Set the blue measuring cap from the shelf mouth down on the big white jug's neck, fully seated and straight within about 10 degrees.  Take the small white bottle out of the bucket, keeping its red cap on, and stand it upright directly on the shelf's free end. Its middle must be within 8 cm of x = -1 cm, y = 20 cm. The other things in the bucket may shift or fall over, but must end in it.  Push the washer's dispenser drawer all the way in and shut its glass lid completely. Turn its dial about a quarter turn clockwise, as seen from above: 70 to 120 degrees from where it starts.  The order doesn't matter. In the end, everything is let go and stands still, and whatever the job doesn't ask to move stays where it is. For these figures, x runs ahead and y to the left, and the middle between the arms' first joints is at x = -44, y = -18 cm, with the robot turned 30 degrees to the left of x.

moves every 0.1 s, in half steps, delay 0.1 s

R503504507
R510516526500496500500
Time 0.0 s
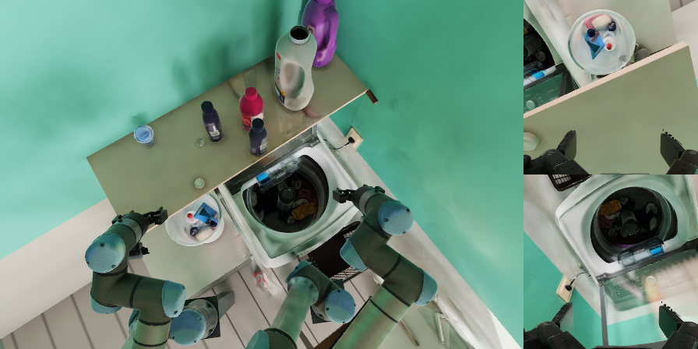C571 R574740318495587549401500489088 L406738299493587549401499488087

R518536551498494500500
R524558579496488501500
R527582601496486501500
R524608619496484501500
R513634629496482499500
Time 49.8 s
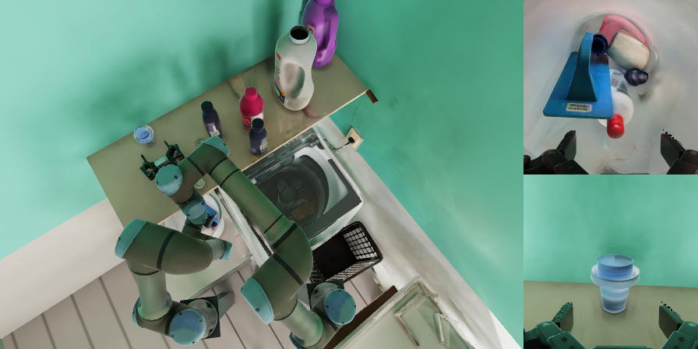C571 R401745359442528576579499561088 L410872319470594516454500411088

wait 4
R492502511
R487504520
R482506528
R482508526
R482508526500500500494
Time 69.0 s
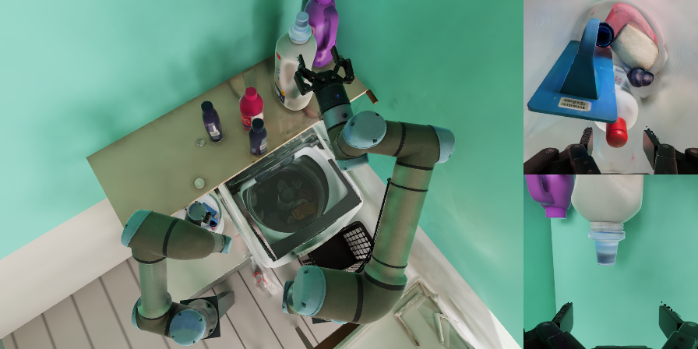C571 R535658392473486595404501473088 L405881321468594511466500406056

L489528504
L491526503
L492524501
L492522501
L496512501500500500460
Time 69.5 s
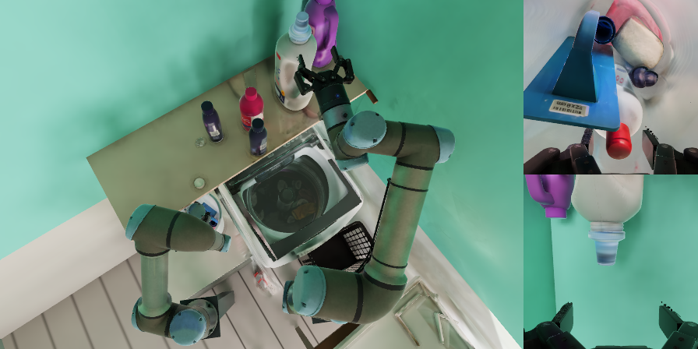C571 R535658392473486595404501473088 L403887322468594511466500406055

L500506502500500500460
L500500500500500500460
L500500500500500500473
L500500500500500500482
L500500500500500500482
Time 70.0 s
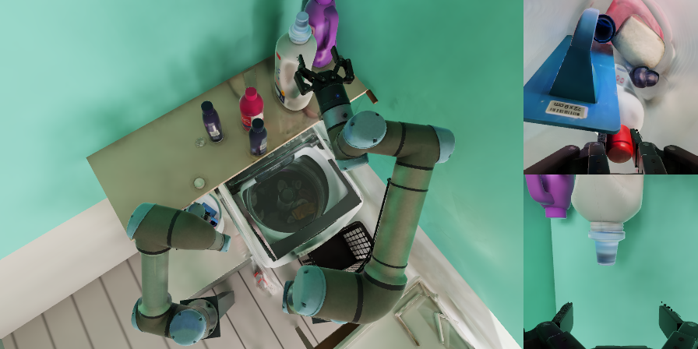C571 R535658392473486595404501473088 L403888322468594511466500406027

L500500500500500500482
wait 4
L500494500
L500488500
L496478501
L491474503
L489470504
L490470502
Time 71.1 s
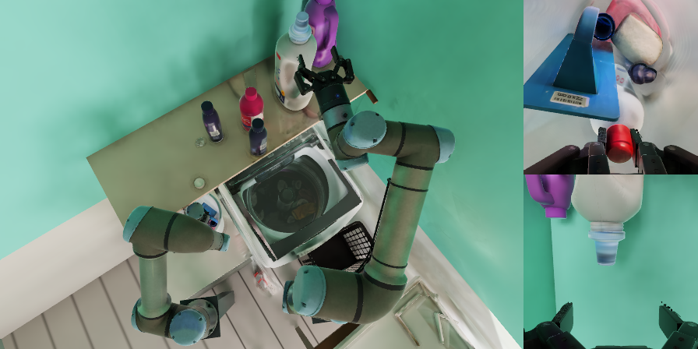C571 R535658392473486595404501473088 L402884322468594511466500406027

L491470503
L494468501
L496468501
L498468500
L500468500
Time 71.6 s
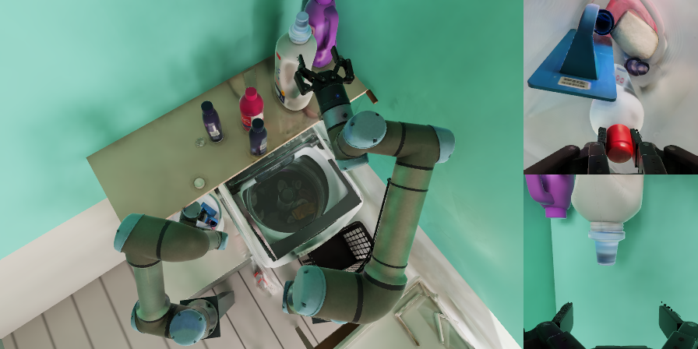C571 R535658392473486595404501473088 L400877323468594511466500406027

L500466500
L502466500
L502468500
L502468500
L500466502
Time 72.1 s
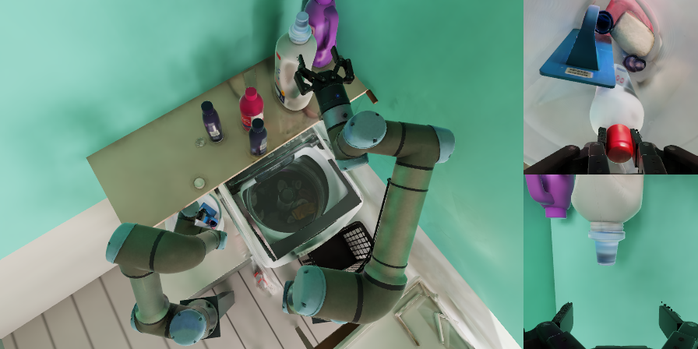C571 R535658392473486595404501473088 L400870323468594511466500406027

L500478502
L500490500
hold
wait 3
L504488499502502500490
L514460488501510504490
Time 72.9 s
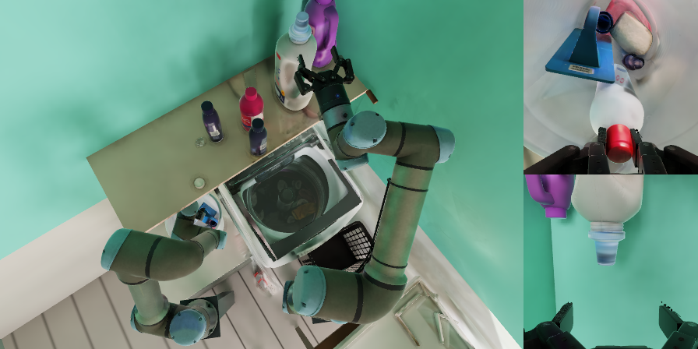C571 R535658392473486595404501473088 L400866323468594511466500406027

L527424472505522507490
L534396453506532511490
L534386436508538511490
L529392428508540513490
L522408424508540513490
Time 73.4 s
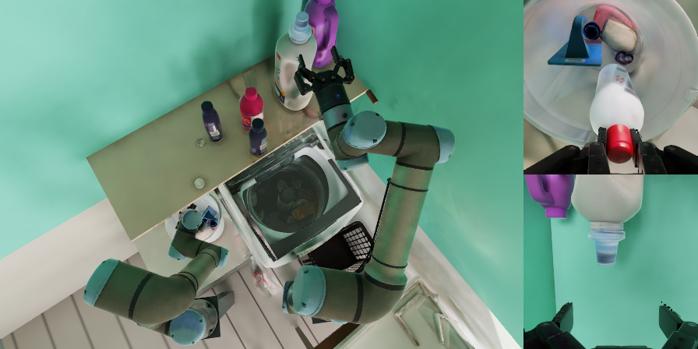C571 R535658392473486595404501473088 L406847313465591523447501415027

L513430431508536511490
L505452444507528509490
L499476465503518507490
L498490484501508504490
L499498496
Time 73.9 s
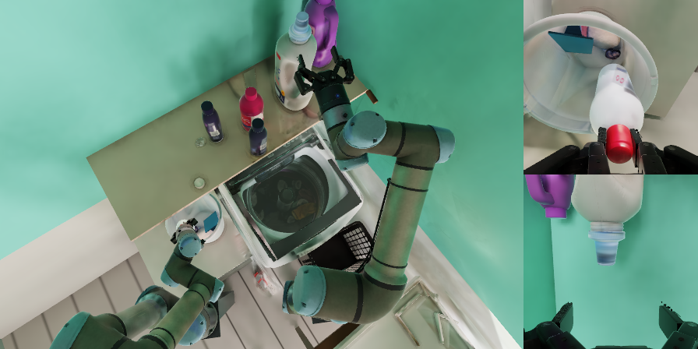C571 R535658392473486595404501473088 L409834300466587535429501429027

hold
hold
hold
L504498503
L515490510500502500490
L529478523500506498490
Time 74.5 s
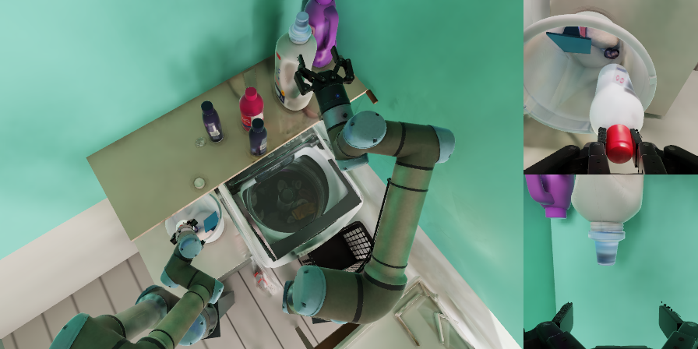C571 R535658392473486595404501473088 L409834300465587535429500430027

L545464533500510498490
L561450538498514498490
L576434542498516498490
L587418542498518498490
L596404537498520498490
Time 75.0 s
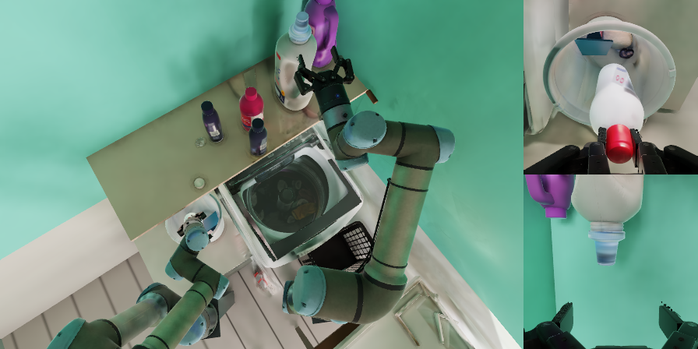C571 R535658392473486595404501473088 L421823308470588537423500437027

L601388530498524498490
L602374520498526498490
L600362505498526498490
L595352490496526497490
L585344473497528495490
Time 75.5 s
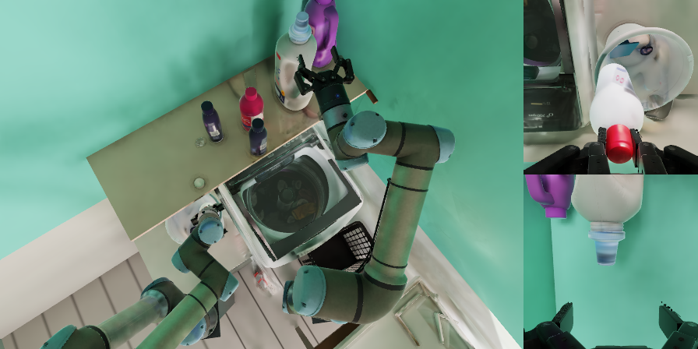C571 R535658392473486595404501473088 L444796313478589541412500452027

L571338458497530495490
L555338442498530498490
L539340431496528497490
L520346422496528497490
L501354417496526497490
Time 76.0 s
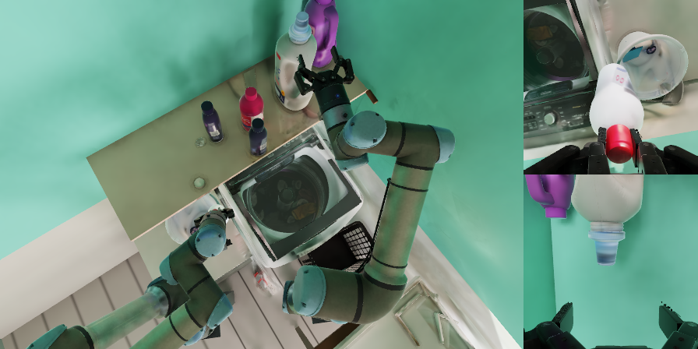C571 R535658392473486595404501473088 L458759301490590542404501474027

L483366414498526498490
L469380414498524498490
L458394419498524498490
L451410426496522497490
L447426435496518497490
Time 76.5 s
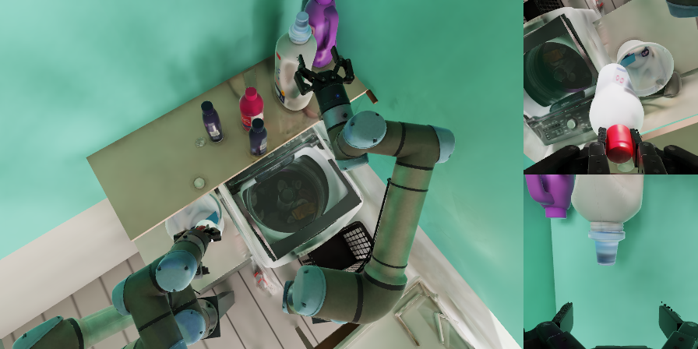C571 R535658392473486595404501473088 L452730282499591541400502493027

L450442446498516500490
L456456457500512500490
L464468468500510500490
L476482482
L489492492
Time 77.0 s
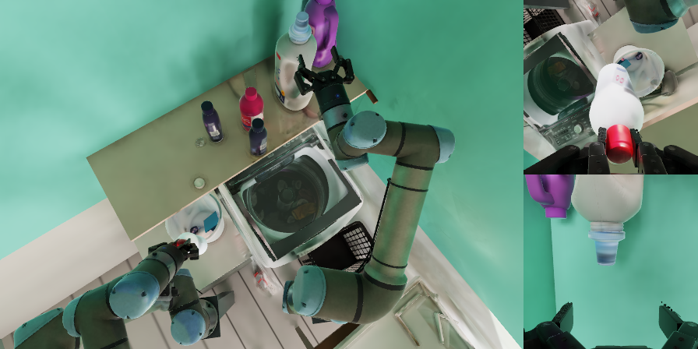C571 R535658392473486595404501473088 L442719271504592540400503504027

hold
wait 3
L504494501
L517480511
L534462528498498502490
L551446550496496501490
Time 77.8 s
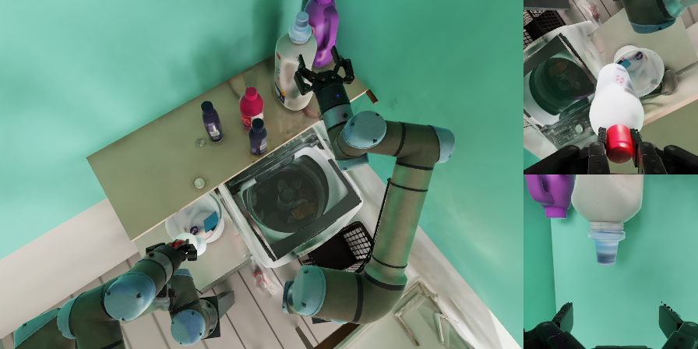C571 R535658392473486595404501473088 L443716272504592540400503504027

L563436576493496503490
L569436604495496503490
L568444634495494503490
L561456659496494501490
L545472683496494501490
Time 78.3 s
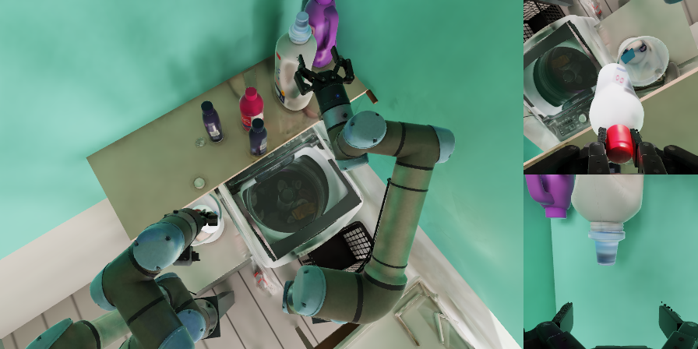C571 R535658392473486595404501473088 L457703294501593536400501500027

L525488694496496501490
L502506697498496502490
L484516684498496500490
L473524660
L471524625498496500490
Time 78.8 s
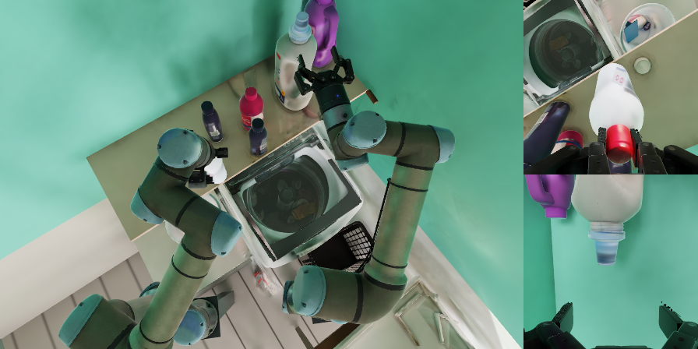C571 R535658392473486595404501473088 L459701336499594534400500497027

L478518580
L489508535
L499504508
hold
hold
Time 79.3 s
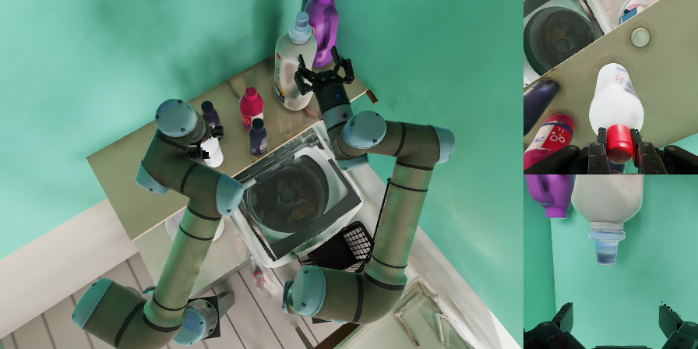C571 R535658392473486595404501473088 L456704350499594534400500495027

hold
hold
L502508500
L502516498
L502520498
L500518498
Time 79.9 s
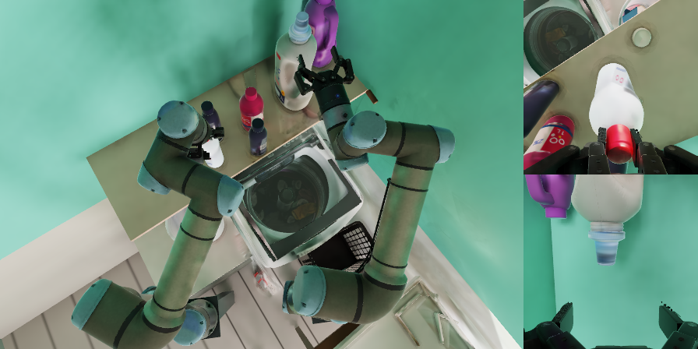C571 R535658392473486595404501473088 L456706350499594534400500495027

L500516500
L500512500
L500508500
L500506500
hold
